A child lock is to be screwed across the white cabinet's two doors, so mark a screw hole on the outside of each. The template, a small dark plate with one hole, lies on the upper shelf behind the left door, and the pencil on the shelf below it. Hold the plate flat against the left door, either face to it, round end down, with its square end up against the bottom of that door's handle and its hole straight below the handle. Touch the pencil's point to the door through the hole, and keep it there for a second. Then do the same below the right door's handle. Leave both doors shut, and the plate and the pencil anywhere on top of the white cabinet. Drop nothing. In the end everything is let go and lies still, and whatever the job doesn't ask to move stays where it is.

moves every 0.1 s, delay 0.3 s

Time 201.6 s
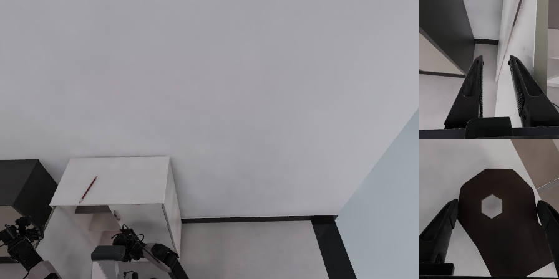C546 R384869410465562570411455496077 L292813394489560579599500514025

L531500500501511500500
L528499501502510500500
L528498501502510500500
L527499503502510499500
L526498507503509499500
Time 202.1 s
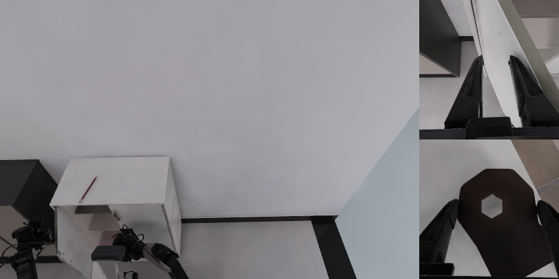C546 R384869410465562570411455496077 L305815394496561579600500505025

L529499513504508499500
L533499517504509499500
L539500522504511498500
L539502527504509498500
L534503530503506499500
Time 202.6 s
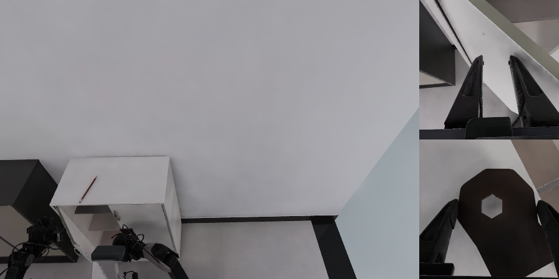C546 R384869410465562570411455496077 L317814398504557582600501495025

L527503531503503499500
L521502531503501499500
L519501529503500499500
L513500523
L508500518
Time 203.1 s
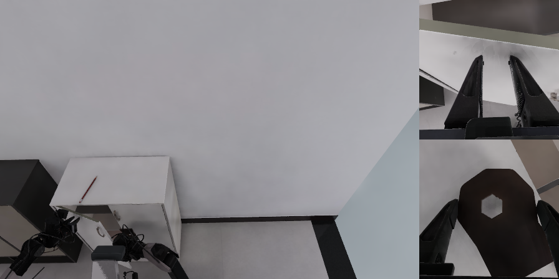C546 R384869410465562570411455496077 L330815412511552585599500487025

L504498514
L503497514
L503497510
L502498505
L501498502
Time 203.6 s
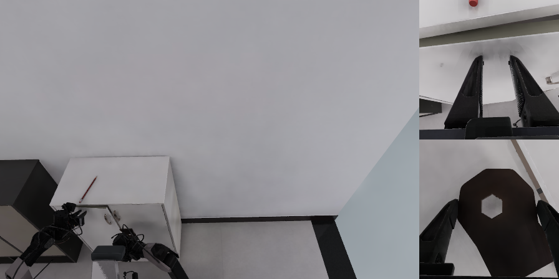C546 R384869410465562570411455496077 L334816420511552585599500487025

L500497501
L500497501
L500497501
L500498501
hold
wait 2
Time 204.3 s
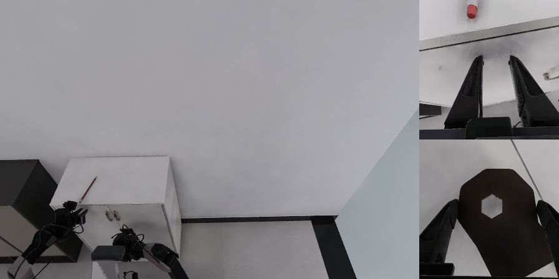C546 R384869410465562570411455496077 L334816422511551585599500487025

R486504506500500502490 L498484493502501500500
R472508512500500504490 L495469486504502499500
R460513518500500504490 L494459494507505498500
R455515521499500503490 L493456504509507498500
R460511520499500500490 L493469526506504499500
R469507517499500497490 L498486543503502500500
R480504513 L501501540
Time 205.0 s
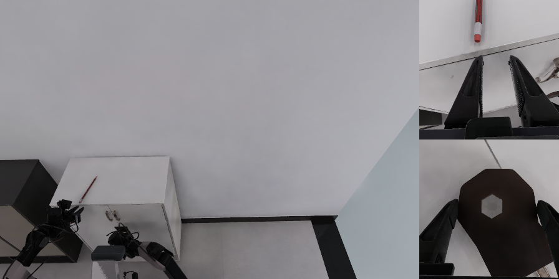C546 R370870415461559570414449495077 L333800420519541589598499479025

R488503509 L502506527
R495503505 L502503511
R499502503 L500499502
R501502502 L500502499
R502501502 L500503498
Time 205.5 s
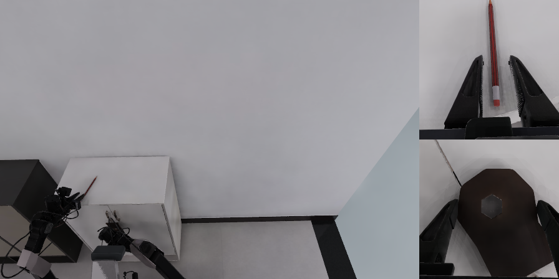C546 R360871419462561570413451495077 L332797435520539590597500478025

R502501502 L500503498
R502501502 L500502499
R501501502 L500502499
hold
hold
hold
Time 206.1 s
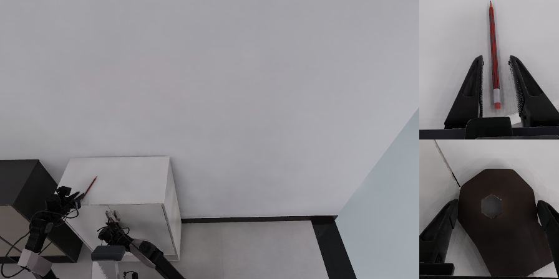C546 R360871420462561570413451496077 L332797435520539590597500478025

hold
R500498502 L502508507496500500500
R499495504500500499490 L504517515493499501500
R499493504 L504519516495499502500
R499492503 L503519511496499501500
R499494501 L501513506
R499494501 L500507503
R499496502 L500503500
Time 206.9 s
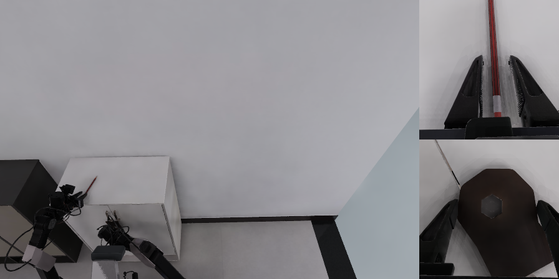C546 R360869421463561570412452496077 L333804439520546586597500478025

R499497504 L499503500
R500498506
R500498506
R499497504
R500497504
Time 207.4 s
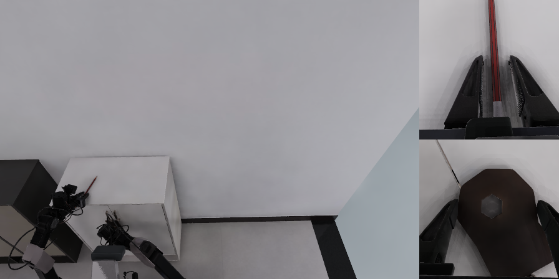C546 R360869422464562570412453496077 L334804440520545587598499478025

R500497504
R500497503
R500497503
R500497503
R501498503
R501498503
R501498503
R501498503
R501498503
R501498503
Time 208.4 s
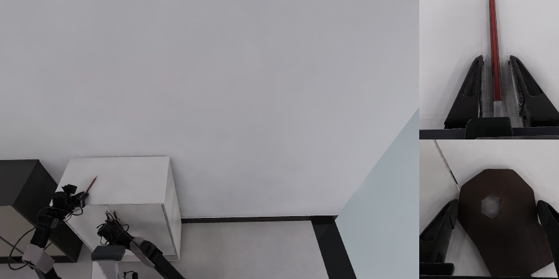C546 R360869422463562569412453495077 L333804440520545587598499478025

R501498502
R501498502
R501498502
R501498502
R501499502
R501499502
R501498502 L501500500500500500475
R501498502 L501500500500500500475
R501498502 L501499500500501500488
R501499502 L501499500500501500494
R501499502 L501499500500500500494
R501499502 L501500501500500500494
R501498502
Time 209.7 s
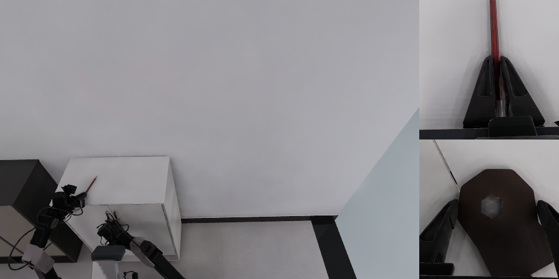C546 R359869422463562569412453495077 L333804439519545587598500479006

R501498502
R501499502 L500495498
R501499502 L500490495501500500494
R501498502 L499484487504500499494
R501498502 L498479479506500499494
R501499502 L498479478505500499494
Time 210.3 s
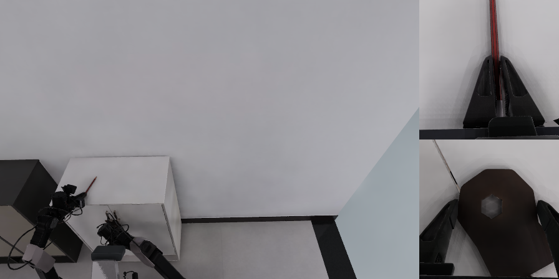C546 R359869422463562569412453495077 L333804439519546586598500479006

R501499502 L498481483505501498494
R501498502 L499490491503501499494
R501498502 L500495496
R501499502 L500496498
R501499502 L500496498
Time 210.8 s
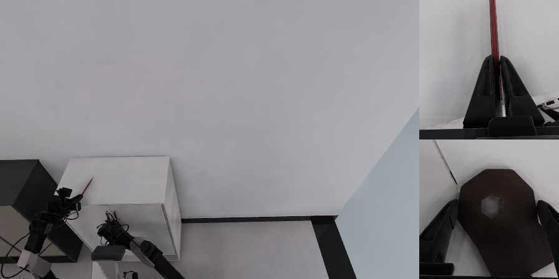C546 R359869422463562569412453495077 L332799432519542588598500478006

R501498502 L500496499
R501499502 L500495498
R501499502 L500496498
R501499502 L500497499
R501498502 L500498499
R501498502
R501499502
R501499502
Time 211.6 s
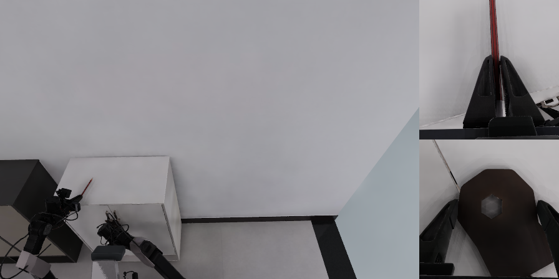C546 R359869422463562569412453495077 L332798432520542589598500478006

R501499502
R501498502
R501498502 L496498482501502498494
R501499502 L492496463501505496494
R501499502 L487496441503507495494
R501498502 L485498432505507495494
R501498502 L487513430503506495494
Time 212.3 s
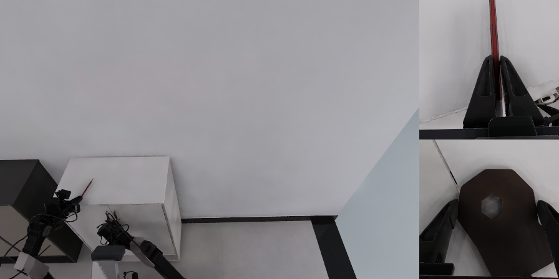C546 R359869422463562569412453495077 L333799425525542587596497474006

R501499502 L489523435502504494494
R501499502 L492544448496501495494
R501498502 L492557460493499495494
R501498502 L497568475489500495494
R501499502 L491574490486495496494
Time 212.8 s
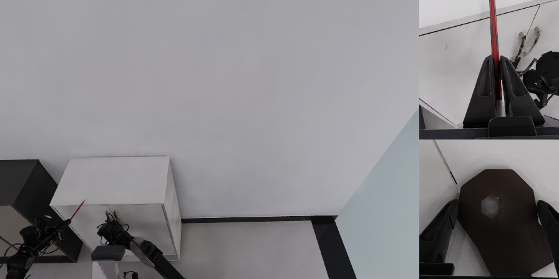C546 R359869422463562569412453495077 L329804393538533586592490463006

R501498502 L498575496483500495494
R501498502 L497575502482500495494
R501499502 L503573503483505494494
R501498502 L504573504482507493494
R501499502 L508557504485506494494
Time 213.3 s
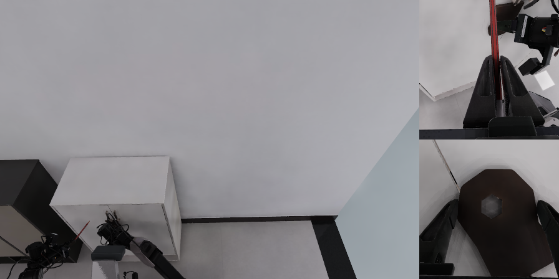C546 R359869422463562569412453495077 L329838386545547576589473464006

R501499502 L510540503489503496494
R501498502 L519520504495503498494
R501498502 L524508507
R501498502 L530503508500503500494
R501499502 L532504508
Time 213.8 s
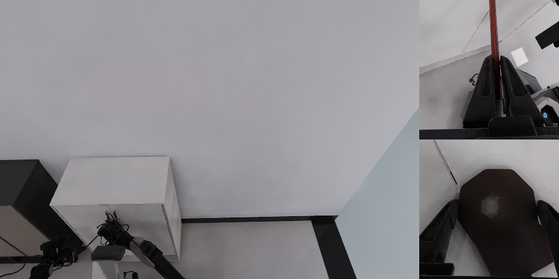C546 R359869422463562569412453495077 L333861389554556563584458465006

R501499502 L528504506499503500494
R501498502 L521504504499503500494
R501499502 L511502502
R501499502 L504502501
R501498502
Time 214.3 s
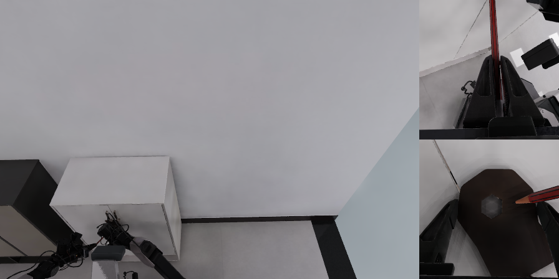C546 R359869422463562569412453495077 L346862393555556562583459463006

R501498502
R501499502
R501499502
R501498502
R501498502
R501499502
R501499502
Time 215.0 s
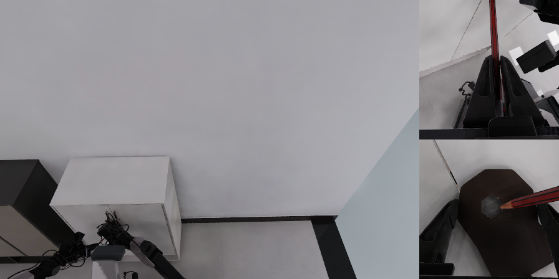C546 R359869422463562569412453495077 L347863394556556561583458462006

R501499502
R501498502
R501498502
R501499502 L500499504
R501498502 L500498509
R501499502 L499499510
R501498502 L499498510
R501499502 L500499508
R501499502 L500499507
R501498502 L500499506
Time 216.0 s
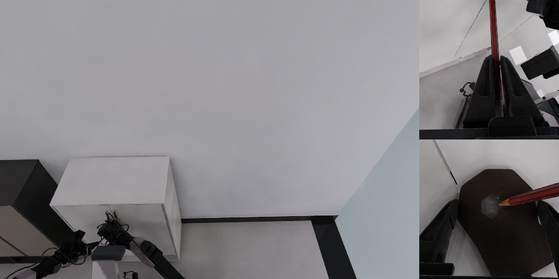C546 R359869422463562569412453495077 L346863397555557561583458463006

R501498502 L500499506
R501499502 L500499504
R501498502 L499499503
R501499502 L499498502
R501499502 L499498502
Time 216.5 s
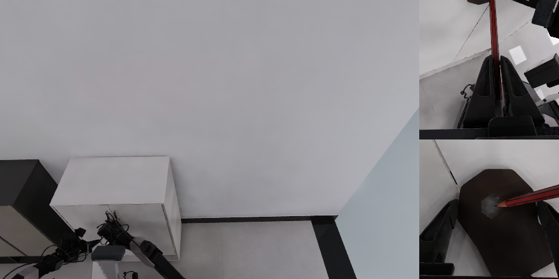C546 R359869422463562569412453495077 L347863399556557560583458463006

R501498502 L500498502
R501498502 L500498502
R501499502 L499498502
R501498502 L499498502
R501499502 L500499502
R501499502 L500499501
R501499502 L500499501
R501499502 L500499501
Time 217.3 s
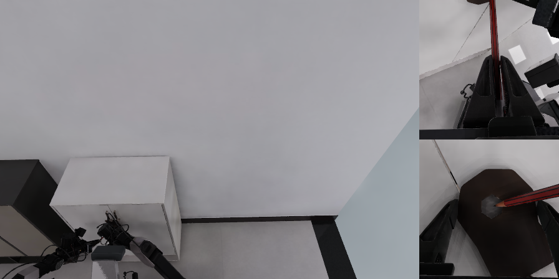C546 R359869422463562569412453495077 L346863399556557560583458462006

R501498502
R501499502
R501499502
R501498502 L500499503
R501498502 L500499504
R501498502 L500499504
R501499502 L500499504
R501499502 L499499503
R501498502 L499499503
R501498502 L499499503
R501498502 L499499503
R501498502 L499498503
R501499502 L499499503
R501499502 L499499503
R501498502 L499499503
R501499502 L499499503
R501498502 L500499503
R501499502 L500499503
R501499502 L499499503
R501498502 L499499503
R501498502 L499499503
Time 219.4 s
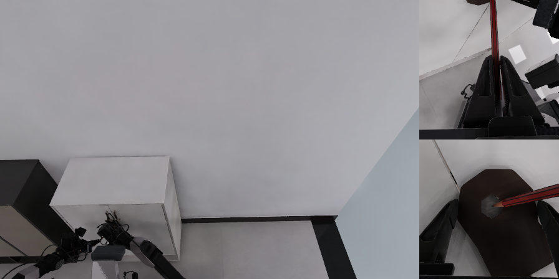C546 R359869422463562569412453495077 L346863399556557560583458462006

R501499502 L499499503
R501499502 L500499503
R501498502 L500499503
R501498502 L499499503
R501499502 L500499503
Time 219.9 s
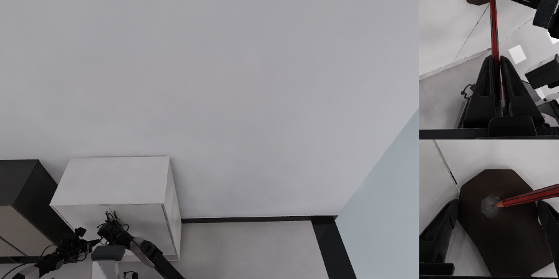C546 R359869422463562569412453495077 L346863399556557560583458462006

R501499502 L499499503
R501499502 L499499503
R501499502 L500499502
R501498502 L500499496
R501499502 L500499490
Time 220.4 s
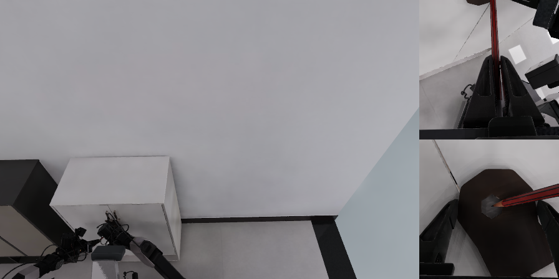C546 R359869422463562569412453495077 L346863399556557560583458462006

R501506500 L499499484
R501512498 L500500478
R504515495 L503503479498502499494
R506517491 L506504482497502499494
R515513491499500499490 L514505487497502500494
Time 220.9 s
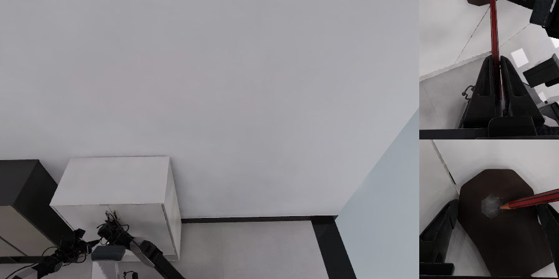C546 R359869422461561569413451495077 L346861397554555564584459464006

R521507491 L522504489497503500494
R523499492499499501490 L526504491497505500494
R522496492 L526505493497505501494
R516497492499498500490 L518505494497503501494
R509498492 L512505494497503501494
